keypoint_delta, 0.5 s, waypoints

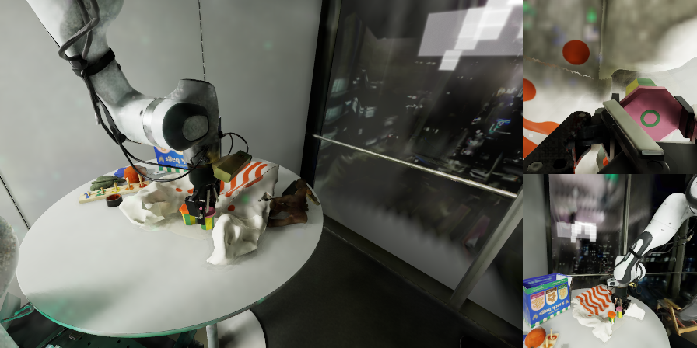R -141 376 494, -1 100 -2, -29 -2 -96, 52. Camera 426, 2 44 90, 100 -3 0

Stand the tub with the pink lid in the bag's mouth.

R498510498492498466515501544
